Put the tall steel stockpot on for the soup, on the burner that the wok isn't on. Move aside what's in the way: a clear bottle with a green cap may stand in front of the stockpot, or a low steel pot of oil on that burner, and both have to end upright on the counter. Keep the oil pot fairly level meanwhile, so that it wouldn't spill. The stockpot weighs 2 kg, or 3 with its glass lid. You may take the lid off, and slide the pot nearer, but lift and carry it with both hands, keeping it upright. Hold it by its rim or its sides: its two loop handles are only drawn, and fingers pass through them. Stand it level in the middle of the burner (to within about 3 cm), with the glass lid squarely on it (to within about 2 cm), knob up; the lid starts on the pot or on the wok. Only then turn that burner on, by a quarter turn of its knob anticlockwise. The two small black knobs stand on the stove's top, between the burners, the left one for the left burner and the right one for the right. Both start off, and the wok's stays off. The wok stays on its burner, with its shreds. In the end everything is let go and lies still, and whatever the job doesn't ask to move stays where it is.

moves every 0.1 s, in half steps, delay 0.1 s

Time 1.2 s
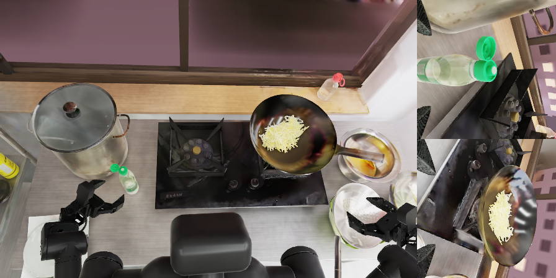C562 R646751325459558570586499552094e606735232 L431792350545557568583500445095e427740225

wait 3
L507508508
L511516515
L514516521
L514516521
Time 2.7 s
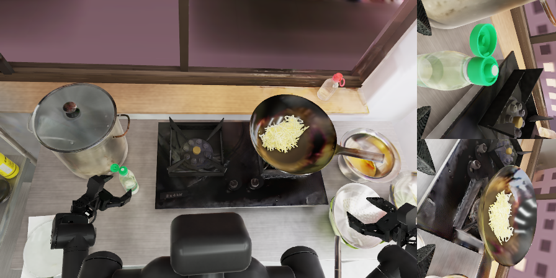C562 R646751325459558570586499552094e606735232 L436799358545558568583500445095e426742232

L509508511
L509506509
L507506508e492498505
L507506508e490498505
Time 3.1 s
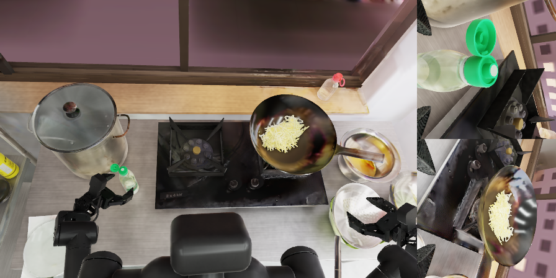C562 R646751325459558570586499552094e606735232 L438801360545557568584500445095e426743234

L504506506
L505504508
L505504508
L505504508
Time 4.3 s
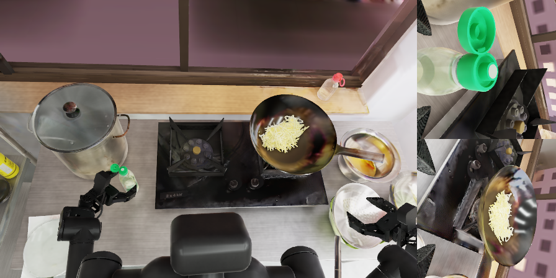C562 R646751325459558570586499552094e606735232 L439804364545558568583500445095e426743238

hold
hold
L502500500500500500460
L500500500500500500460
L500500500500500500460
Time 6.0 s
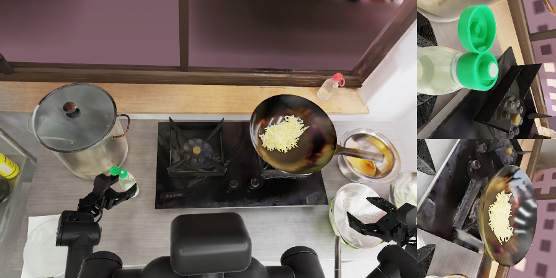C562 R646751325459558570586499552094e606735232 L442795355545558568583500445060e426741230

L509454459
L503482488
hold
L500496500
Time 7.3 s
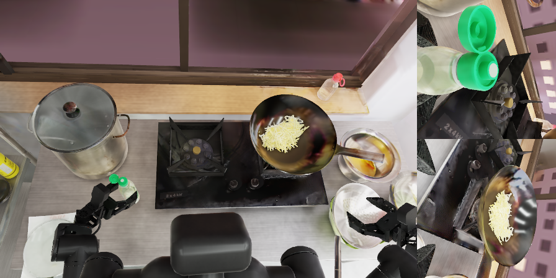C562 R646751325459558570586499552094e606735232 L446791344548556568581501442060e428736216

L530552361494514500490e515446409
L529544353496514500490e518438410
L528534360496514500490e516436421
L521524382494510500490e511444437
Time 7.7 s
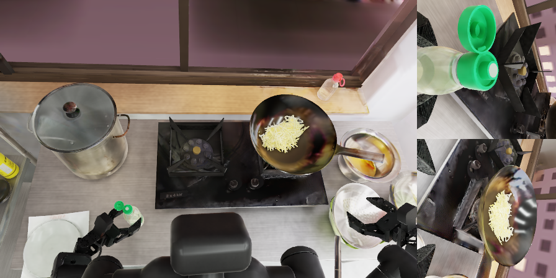C562 R646751325459558570586499552094e606735232 L452798317555556562574501433060e431727201

L512514423496506500490e507462461
L506508466e503482484
L499506490
L498504496
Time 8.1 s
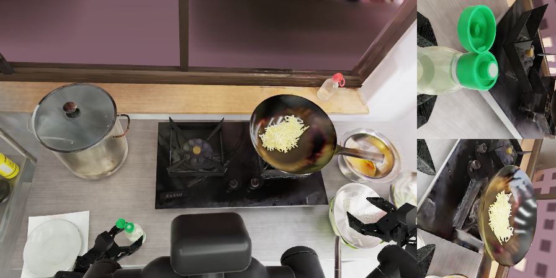C562 R646751325459558570586499552094e606735232 L454799308556557560573500431060e432721195

L500504498
L500504498
L498504498
L498504498
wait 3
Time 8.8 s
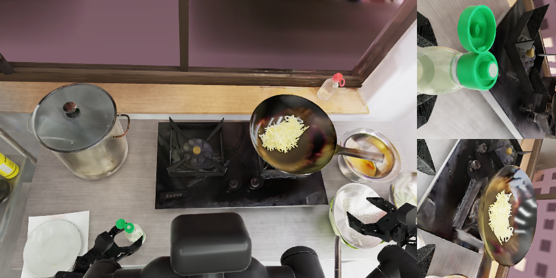C562 R646751325459558570586499552094e606735232 L454800308556557560573500431060e432721195

hold
L500504500
L500506500
L502508500e476492504
L502508502e470490506
L504510496
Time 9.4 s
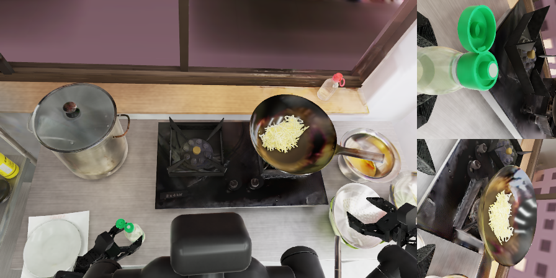C562 R646751325459558570586499552094e606735232 L453801308556557560573501432060e430720195

L504510496
L502508500
L502508502
L502508502e484498507
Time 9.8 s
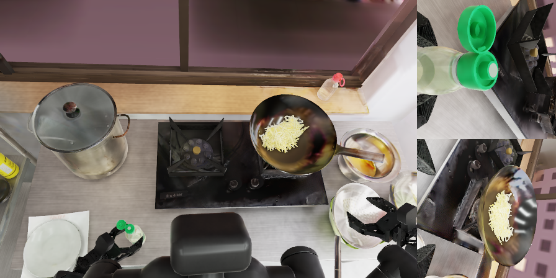C562 R646751325459558570586499552094e606735232 L454803308556557560573500431060e428720196

L502508500e482496507
L502506498
L502504498
hold
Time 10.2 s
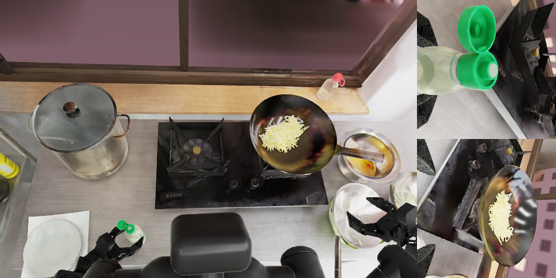C562 R646751325459558570586499552094e606735232 L454804308556557560573501431060e426720197

hold
L502500500498500498535
L502500500498500500535
L500500500500500500531
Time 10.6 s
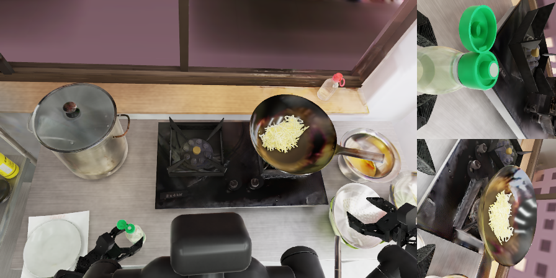C562 R646751325459558570586499552094e606735232 L454804308556557559573500431078e426720197

L500500500500500500516
L500502498500500500505
hold
hold
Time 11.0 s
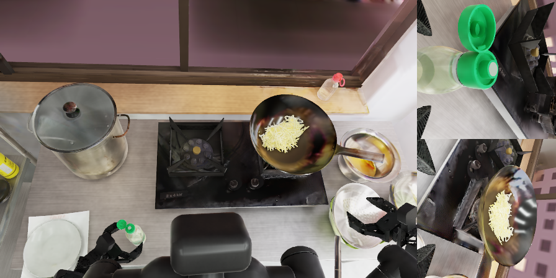C562 R646751325459558570586499552094e606735232 L454804308556557560573500431094e426717195

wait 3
L476470476
L452440449
L438426440498496502500
L438422444
L446410472500488502500
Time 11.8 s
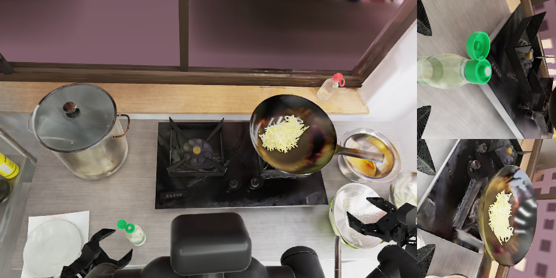C562 R646751325459558570586499552094e606735232 L444790298556557560574499432094e426707189

L450402498500478502500
L455398515500476502500e508426469
L454400525500476502500e496430478
L453412538502480502500
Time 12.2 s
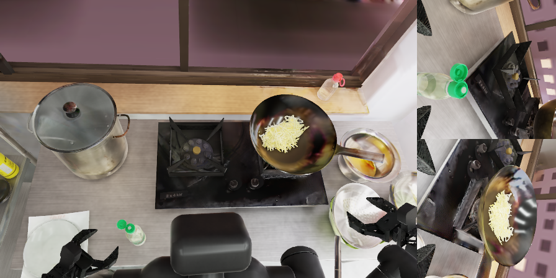C562 R646751325459558570586499552094e606735232 L434770300545557569584499447094e428695183

L448420552504482502500
L443426564506482500500
L441428572508484499500e457510521
L439428575508486501500e450512528
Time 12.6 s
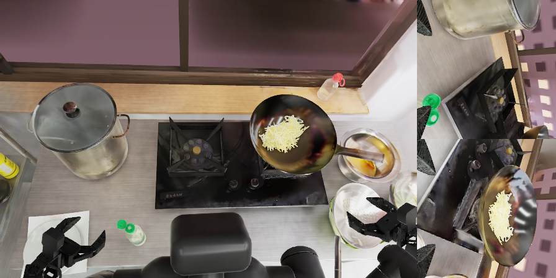C562 R646751325459558570586499552094e606735232 L422755312535554577591498460094e424693184

L441430572508486501500
L441428574510486501500
L441428574508486499500
L437430575508484499500
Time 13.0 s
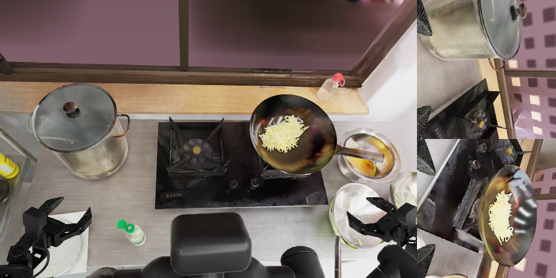C562 R646751325459558570586499552094e606735232 L410742326527550582595498470094e414697191

L437428575508484501500
L463454545506490502500
L487480515
hold
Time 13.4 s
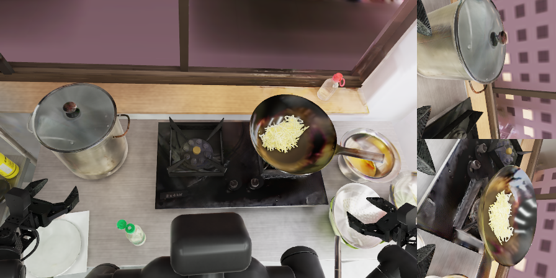C562 R646751325459558570586499552094e606735232 L402733336520547586597500477094e407701198

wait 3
L498500504e496504504
L495502516502498496500e493516515
L491506535504494494500e490532527
L488508553507492491500e485546543
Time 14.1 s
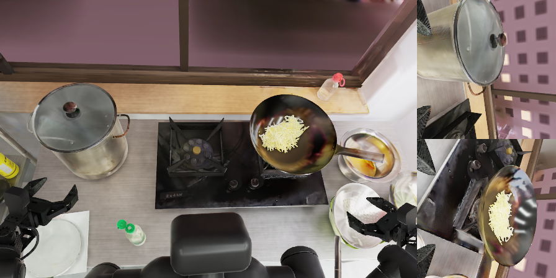C562 R646751325459558570586499552094e606735232 L401734338519546587598499479094e407703200

L491510569509492489500e482554557
L490512583507492487500e479560572
L495510595507492487500e476560588
L498506606507492489500e477554598
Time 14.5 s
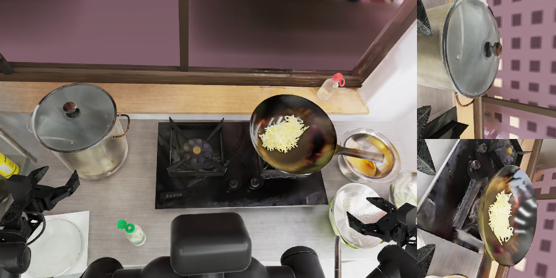C562 R646751325459558570586499552094e606735232 L398737354516539590599491487094e403714214

L502506612504494494500e476544608
L502498614502494498500e476532614
L502490612500494500500e478520614
L498484606500496502500e480506610
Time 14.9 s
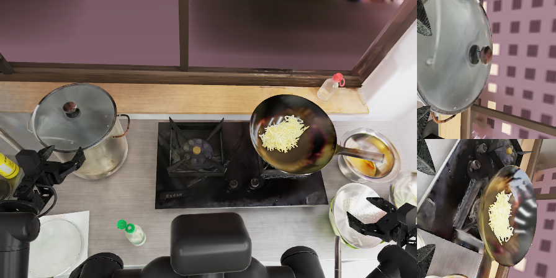C562 R646751325459558570586499552094e606735232 L397739374512539591599488492094e399721232

L493476601500496506500e481494604
L486474589499492510500e483486594
L481470576497492512500e484478583
L478470562497494512500e487476569
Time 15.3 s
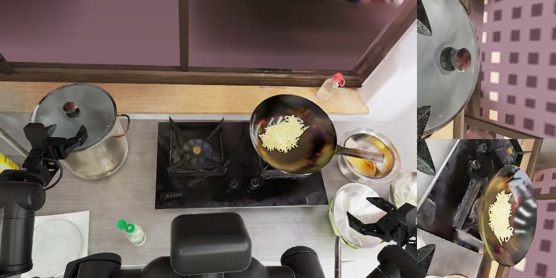C562 R646751325459558570586499552094e606735232 L395736392506541591600493497094e395721251

L475470548499494510500e490476553
L480476534499494508500e493480537
L487486519498496506500e496486522
L497492508e497494510
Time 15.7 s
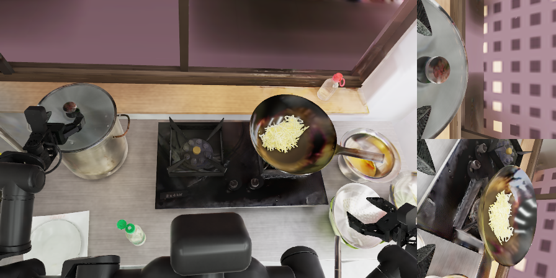C562 R646751325459558570586499552094e606735232 L390731401499542591600500502094e393717261

hold
hold
hold
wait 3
L500506506500500500480
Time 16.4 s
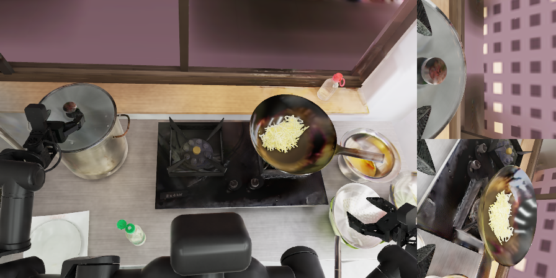C562 R646751325459558570586499552094e606735232 L390730402498542591600500502094e393716263

L499512512500500500480
L501512514500500498483
L503512514500500498492
L503508514
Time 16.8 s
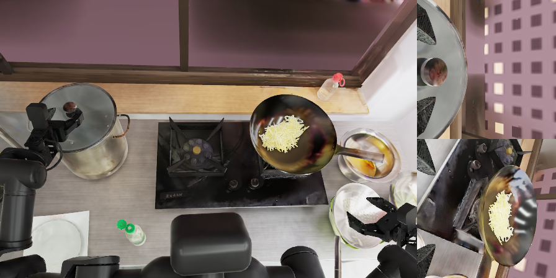C562 R646751325459558570586499552094e606735232 L389733404498543590600500502075e394716264

L505508512
L503506512
L503508510
L503506510
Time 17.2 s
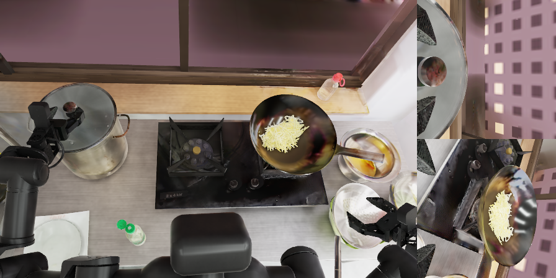C562 R646751325459558570586499552094e606735232 L389735406498543590600500502075e394717266

L505506508
L505504508
L503506508
L503506508
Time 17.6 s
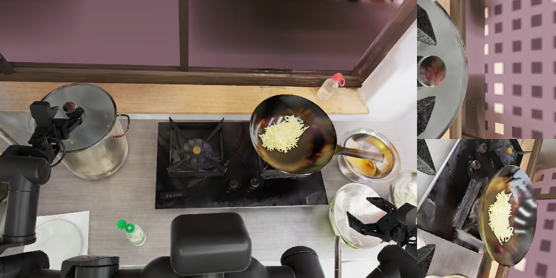C562 R646751325459558570586499552094e606735232 L390736407498543590600500502075e395717267

L503506508
L505504508
L503504508
L503504508
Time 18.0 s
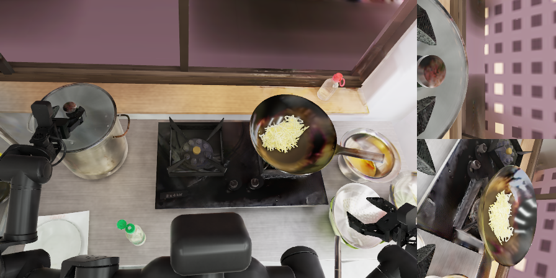C562 R646751325459558570586499552094e606735232 L390737408498543590600500502075e395717268

L503506508
L505504508
L504502506
L504498502
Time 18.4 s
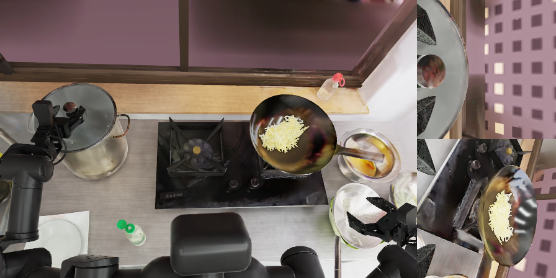C562 R646751325459558570586499552094e606735232 L390738410498543590600500502075e396717269

hold
hold
L502498502502500500460
L502498502502500500460
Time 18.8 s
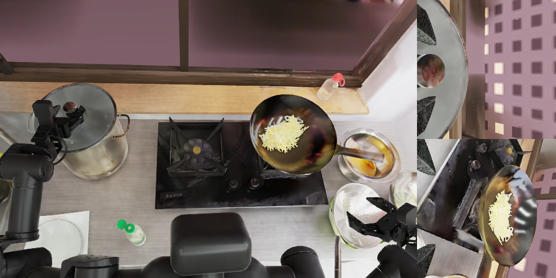C562 R646751325459558570586499552094e606735232 L390738410498543590600500502068e396717269

L502500500500500500460
L500498500500500500460
L500498500500500500460
L500500500500500500460
